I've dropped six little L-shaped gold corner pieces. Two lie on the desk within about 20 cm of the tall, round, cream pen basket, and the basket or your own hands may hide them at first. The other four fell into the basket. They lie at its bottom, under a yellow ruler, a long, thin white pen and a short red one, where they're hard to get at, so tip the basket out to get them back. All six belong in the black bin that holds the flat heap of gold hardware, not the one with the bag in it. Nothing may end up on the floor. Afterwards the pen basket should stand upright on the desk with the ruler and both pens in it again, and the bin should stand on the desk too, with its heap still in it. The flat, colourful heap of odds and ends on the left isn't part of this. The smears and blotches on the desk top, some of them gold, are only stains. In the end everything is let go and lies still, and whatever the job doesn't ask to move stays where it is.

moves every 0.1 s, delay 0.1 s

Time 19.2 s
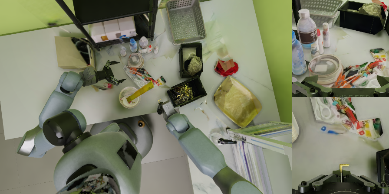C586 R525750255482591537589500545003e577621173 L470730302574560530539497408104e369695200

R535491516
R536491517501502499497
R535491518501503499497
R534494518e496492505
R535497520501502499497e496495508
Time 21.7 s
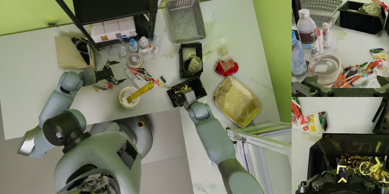C586 R551756268485591538592499539016e576623177 L470730302574560530539497408104e367693199

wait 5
R499485500501501501500 L494502491500502499500
R498470500502501502500 L488505481501504498500
R498469501 L486508483500503499500e481468489
R489473498503501506500 L486507484500503499500e476463496
R479473496505502511500 L485509479500505500500
R482476496506503510500 L486509482499503500500
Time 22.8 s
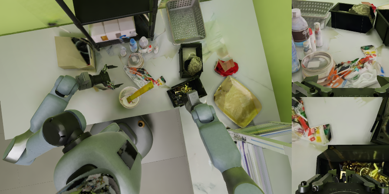C586 R547743268478588543593506537016e577619170 L465732293578557525532498405104e362682194

R477479496506502509509 L488507483499503499500e487470495
R471479495506502510509 L488506482500503498500e483465499
R470479495505502510506 L487509480500503500500
R470479494505502510510e506512473 L490508479500503499500
R469478494506502510509e507515471 L493506478500504498500e490471500
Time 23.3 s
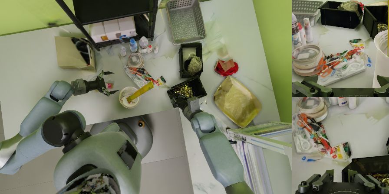C586 R534733267465578552592518535027e579620158 L460734284581554521526498404104e357668191

R469481493506503510506 L493506479500503499500e486467506
R467480493506502510508 L496506477499503500500
R467479492506502511507 L500505476499503499500
R469480493505502510505 L502503477500503498500e492477505
R470479492505503510500 L505502477501503498500e489474511
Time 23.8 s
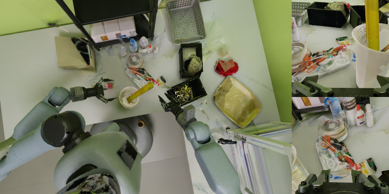C586 R520724264456566561590529533038e581625148 L459736274584552517521498402104e354659190

R470477493506503511500e502518476 L506503476500503499500
R472480493506502510500e501520478 L507502479500502499500
R482487495504501506500 L505500488e493486511
R486489496502501505500 L505499490500501499500e490484518
R487489497503502505500 L506500488
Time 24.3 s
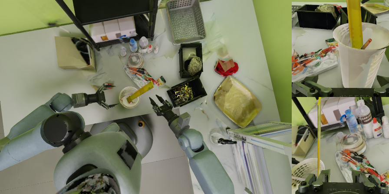C586 R508715261449553567586540533039e582631140 L461736265585550515518499402104e351650193

R486490497503501504500 L506500489
R488492496502501504500 L505499492500501499500e495493510
R491492498502501503500 L504499493e493491514
R493494498501501503500 L503500493
R494494499 L503500495
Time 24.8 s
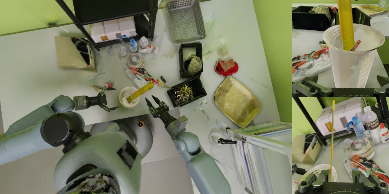C586 R503711260447548570583544533039e581633138 L463737261586550514517499401104e349646198

R495495499501501502500e500507494 L503499496
R494495499e500508494 L502499496500501499500e496495509
R495496498501501502500 L502499496e495494511
R495495498 L501501496
R498497499 L500502497
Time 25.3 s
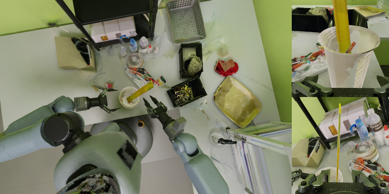C586 R500709260446545571583546533039e581635137 L464736260586549513516499401104e348645200

R499498499
hold
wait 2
R492504508 L509505502
R484509517 L519510504
R478513522 L528512505
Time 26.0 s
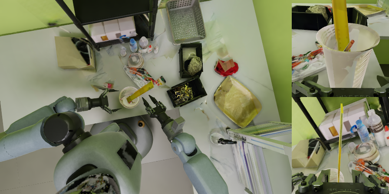C586 R498710262447545572583546533039e582636139 L466738260586549513516499401104e348647201

R481515525e501523535 L532515506
R489511516e500518520 L521509504
R497505506500500501460 L516506503
R502501502501500500460 L516509503
R501500501501500500472 L515506503
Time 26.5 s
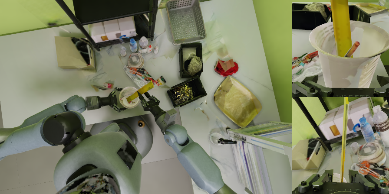C586 R492714269446544572582546533008e582643150 L479744262586549513516499401104e349662205

R501500501500500500492 L509504502
L504503501500500500475
L502501501500500500475
L501501500500500500481
L500501500500500500485
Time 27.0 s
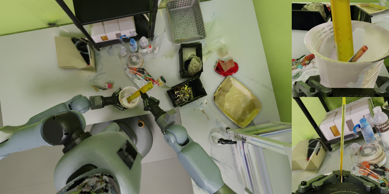C586 R492714269446544572582546533003e582643150 L481745262586549513516499401094e350667207

L500500500500500500485
L500501500500500500485
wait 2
R503486502501500498497
R507471503501500497497
R507470503502500497497
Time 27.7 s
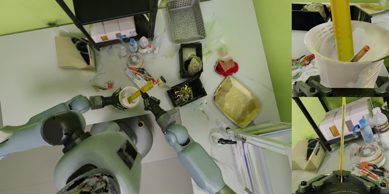C586 R493709270447545572583544533003e582640149 L481745262587548513516499401094e350667207

R507472503502500497498
R508469502e499492487
R509468504502500498497e499494487
R510469504
R510468504501500498498
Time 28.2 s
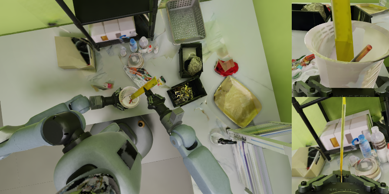C586 R498695272449546572585541534003e582634144 L481745262587548513516499401094e350667207

R512465505502500497497
R512465505e498492490
R513465506501500498498e499495490
R515465507
R517465506502501498497
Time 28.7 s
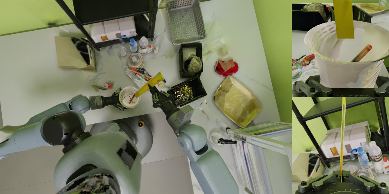C586 R503678274450547572586537535003e581628140 L481745262587548513516499401094e350667207

R519466506502502498497
R518468505502501498497
R526476502501502497497
R534483499501503496498
R537485498502503497498
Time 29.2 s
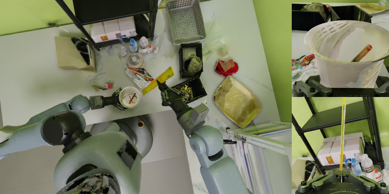C586 R515665275454548574588533534003e579623135 L481745262587548513516499401094e350667207

R537489498502503497498
R539493497501504497498e495492483
R538495496501503497498e494490484
R539497495501503496497
R540499494501503497497
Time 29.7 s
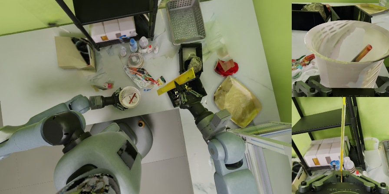C586 R533661273460549577591527531003e577620126 L481745262587548513516499401094e350667207

R539499493501503497497
R539501491501504497497
R537501489501503497498
R536502487501503497498e493495484
R536502485501504497497e492495482
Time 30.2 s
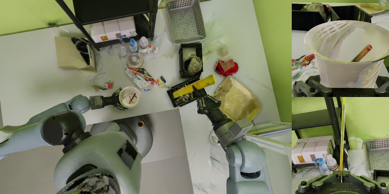C586 R549662268465550579594522528003e575622119 L481745262587548513516499401094e350667207

R535502482501503497498
R533501481501503497498
R531501479501504497497
R528501475501503497497
R526502473501503497498
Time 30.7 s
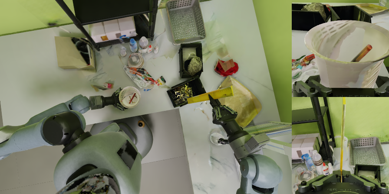C586 R566663257472550582596515523003e570623108 L481745262587548513516499401094e350667207

R524501471501503496498
R519501469501503496497
R515501468501502497497
R511501466501502497497
R511501466501502497497
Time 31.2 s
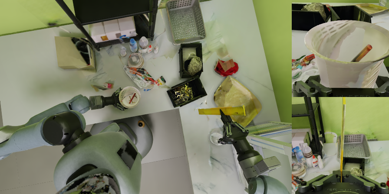C586 R576663243479550584598509519003e563628096 L481745262587548513516499401094e350667207

R508500466501502497497
R507501465501502497498 L500497500
R506500465501502498497 L500494500
R505500468501502498497 L500492500
R503499480 L501492500
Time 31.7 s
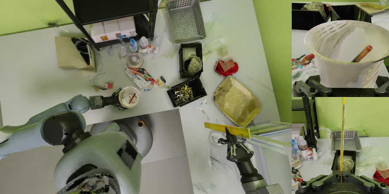C586 R582663224486550585599504515003e552637082 L480745262586549513516499401094e350666207

R502500484501501498497 L502490500
R502500484 L503488500
R503500484 L504487500
R502500487500501499498 L504488500
R503500489 L504489500
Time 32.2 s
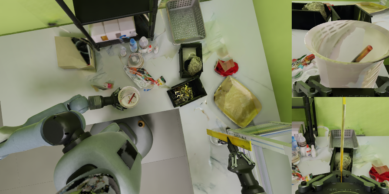C586 R583664216488550586599502513003e546642077 L480743262586550513516499401094e349665206

R501500491501500499498 L504490500
R500500493 L504490500
R501501494500501499497 L504491500
R502500494 L504491500
R501500494 L504491500
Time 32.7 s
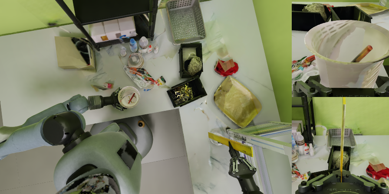C586 R584664212489550586599500512003e543644076 L480742262586550513516499401094e349664206

R500500495 L503490500
R501500497 L503491500
L504492500
L504493500
L504493500
L504493500
L504493500
L504493500
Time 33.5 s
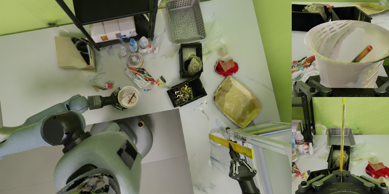C586 R584664211489550586599500512003e542644075 L480741262586550513516499401094e349663206

L503494500
L502496501
L501498501
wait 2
L515498503494499500490
L530497506488497499490
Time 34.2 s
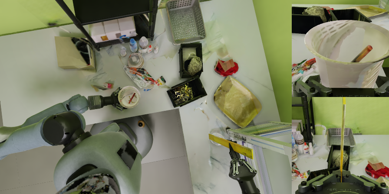C586 R584664211489550586599500512003e542645075 L482741263585550512517495402094e350667208

L529493505490499498490
L528493505490498499490
L532493507487497500490
L529491506490497498490
L528491506491497499490
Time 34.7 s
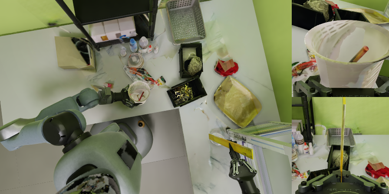C586 R584664211489550586599500512003e542645075 L496739266586551506521475406094e355682214

L531492505487496501490
L527489505491497500490
L527487504491496500490e519528522
L531488503487494502490e510518558
L526488502491497501490
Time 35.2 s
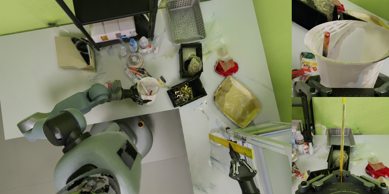C586 R584664211489550586599500512003e542645075 L511734269584554502531454417094e366699226

L524491499492497502490
L530489499488494503490e522514555
L525489500492497502490e519510546
L524489499492496501490
L529490497488493503490
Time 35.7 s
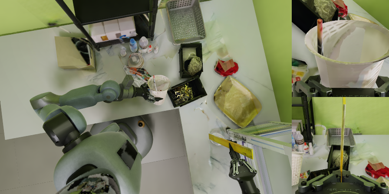C586 R584664211489550586599500512003e542645075 L523729269582557499540442429094e376706249

L525490498491495502490e532516525
L525489497492495502490e533513526
L528492495489493504490
L525490495492496502490
L525491494492495502490e535507522
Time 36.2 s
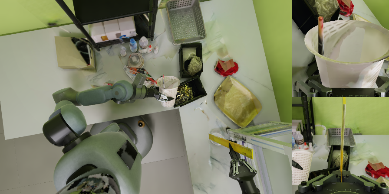C586 R584664211489550586599500512003e542645075 L537724266579561496549432445094e396717256

L529492492489492504490e543507525
L523493493492495502490
L524494492492494502490
L528497489488492505490e547507506
L524494489491495502490e535501512
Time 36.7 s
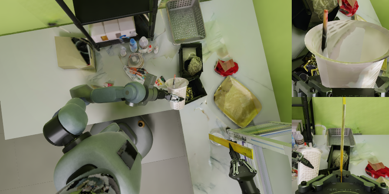C586 R584664211489550586599500512003e542645075 L550720261576564495559427467094e415721261

L523498493493494503490
L528500488489491505490
L523498490492494503490e530497511
L523502492492494503490e526492517
L528506492489491505490
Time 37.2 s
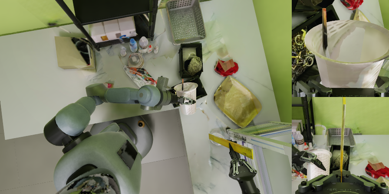C586 R584664211489550586599500512003e542645075 L561719258574567495566426486094e434721264

L521505491492495503490
L520508495492494504490e520493510
L526512496489491505490e526490513
L520509498493494504490
L515512500494495504490
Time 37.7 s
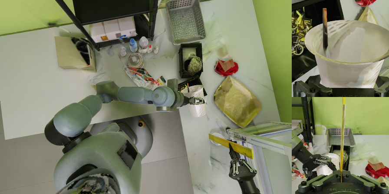C586 R584664211489550586599500512003e542645075 L573722254570571492571430507094e446718267

L516513502493494504490e513492511
L517514503493494504490e511489517
L511511506496496503490
L505509505492498500490
L502507507489499497490e485497512
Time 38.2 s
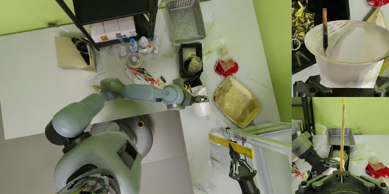C586 R584664211489550586599500512003e542645075 L579726254568572489573434520094e451716270

L500508511490498498490e483495517
L498508512494498499490
L499503506494499498490
L496505507494500498490e485500506
L496506507494500498490e485499507
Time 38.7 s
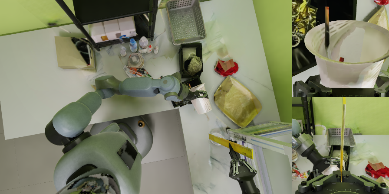C586 R584664211489550586599500512003e542645075 L579727257572565478569435532094e444716273

L497506508494499498490
L498505504495500498490
L498504504
L499503502
L500502501
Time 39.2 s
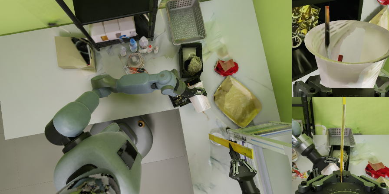C586 R584664211489550586599500512003e542645075 L578729259574562474567435536094e440716274

L500502501
hold
hold
hold
hold
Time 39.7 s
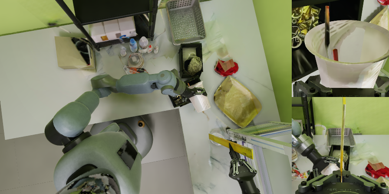C586 R584664211489550586599500512003e542645075 L578729259574562474567435536094e440716274

hold
hold
L498500502499500500490
L497500505497500499490
L496501507496499498490
L496503508495499498490
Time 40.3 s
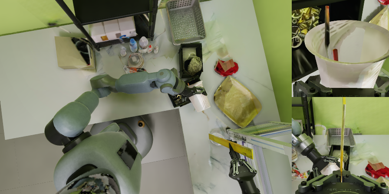C586 R584664211489550586599500512003e542645075 L577729261575560472566435538094e439716273

L496500505495500498490
L498497506495500498490
L498495505495500498490e500506490
L498495505495499498490e501507487
L498495503494500498490
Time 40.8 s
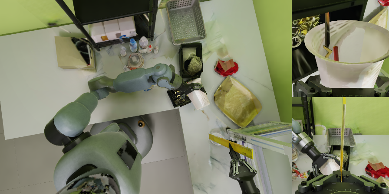C586 R584664211489550586599500512003e542645075 L576727263578554467563436544094e436718271

L498495503494500498490
L498496505495500498490
L498496503495500498490e502506488
L498495506493500497490e503507484
L498495505491500497490
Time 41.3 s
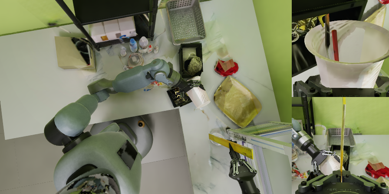C586 R584664211489550586599500512003e542645075 L575724265580546460560438551094e436720266

L497497508491499497490
L497496506491500497490
L497496507491500497490e504505486
L497496507492500497490e506506484
L498498503495499498490
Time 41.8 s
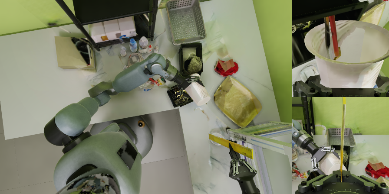C586 R584664211489550586599500512003e542645075 L574721268582534454557444560094e437722262

L499501502
hold
hold
hold
L501501498504498496490
L502503497508496493490
